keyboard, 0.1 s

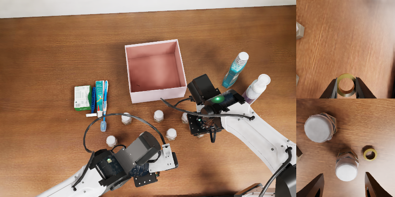R 152 821 233, -2 100 5, 98 1 17, 44. L 6 807 109, 46 88 12, 24 0 -97, 19. Camera 894, -2 93 37, 100 2 0

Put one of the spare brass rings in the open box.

R> d1 r2 w2 e3 L> r9 w12 q2 x11
